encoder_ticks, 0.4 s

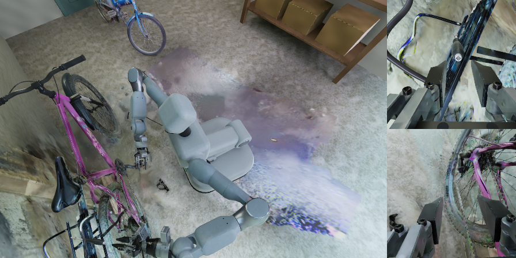R joints -127 -21 67 135 40 -4 -6, 333 -15 452, 30 78 -55, 89 -2 45, 41. L joints 6 28 17 -112 -59 -14 29, 478 369 801, 86 -49 -15, -41 -47 -78, 28. Camera 146 437 1700, -20 -42 -89, -91 42 0
603,1804,2812,3582,2499,2004,1975,41,2122,2368,2240,776,1381,1884,2378,28

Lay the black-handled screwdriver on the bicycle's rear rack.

603,1804,2812,3582,2499,2004,1975,42,2084,2432,2279,776,1346,1839,2419,29
